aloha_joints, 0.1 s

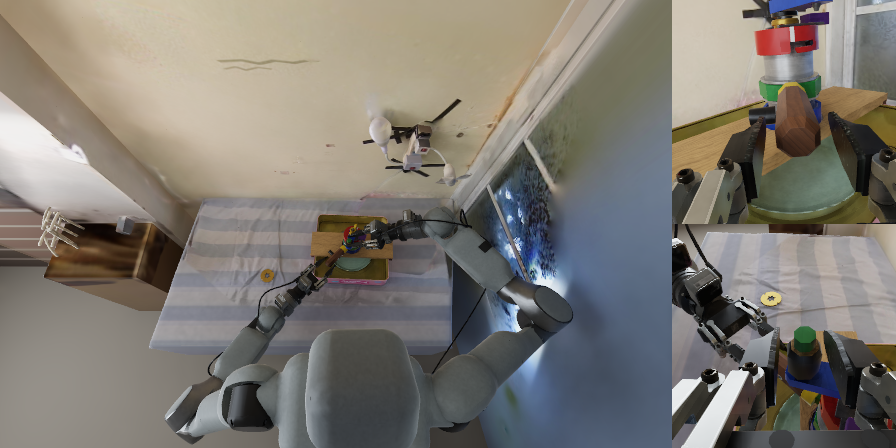R joints 5 34 -45 94 55 -14 -53, 466 -10 261, 2 87 -49, 100 -3 -1, 32. L joints 75 -49 -2 -100 -29 -24 16, 434 65 125, 71 -70 1, -70 -71 -1, 40. Camera 36 25 1293, 43 1 -90, 0 -100 -1
[1.301, -0.854, -0.035, -1.753, -0.510, -0.421, 0.275, 0.40, 0.094, 0.600, -0.786, 1.646, 0.959, -0.253, -0.931, 0.32]

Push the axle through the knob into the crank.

[1.373, -0.791, -0.069, -1.790, -0.539, -0.462, 0.274, 0.40, 0.118, 0.567, -0.770, 1.657, 0.973, -0.271, -0.959, 0.33]
